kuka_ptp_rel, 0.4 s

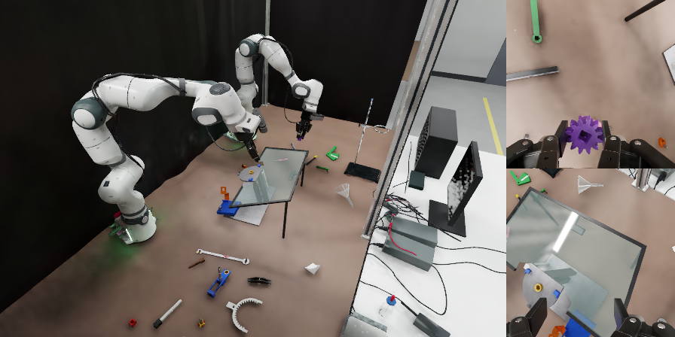R joints 20 -16 8 -119 19 123 -22, 471 -211 452, 18 38 -91, 66 -73 -17, 75. L joints 6 -5 -9 -140 -27 128 37, 446 441 191, -9 -35 -93, -35 -87 36, 41. Camera 954 -1103 1122, -39 70 -60, 88 48 0

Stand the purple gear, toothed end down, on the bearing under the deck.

R: PTP_REL {A1 3.30, A2 -0.26, A3 1.31, A4 -1.84, A5 3.53, A6 5.19, A7 -5.29}
R: GRIP(75.1)
L: PTP_REL {A1 -1.93, A2 -2.21, A3 -1.18, A4 0.01, A5 -5.10, A6 -2.54, A7 -1.78}
L: GRIP(0.1)
